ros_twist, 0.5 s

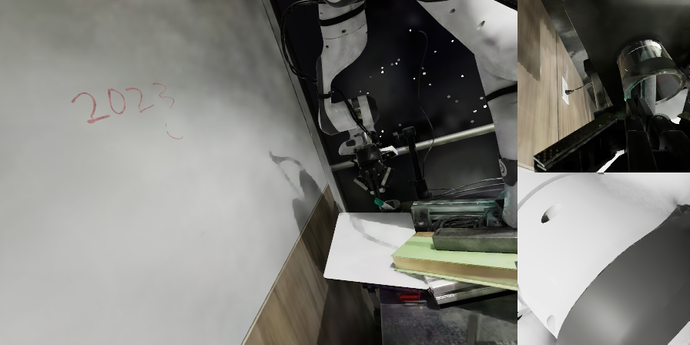R 310 -192 76, -1 59 -81, -96 23 18, 6. Camera 212 608 451, 50 -85 -19, -83 -40 -39

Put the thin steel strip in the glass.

twist: {linear: {x: -0.001, y: 0.000, z: -0.001}, angular: {x: 0.00, y: 0.00, z: 0.00}}
gripper: {position: 0.000}
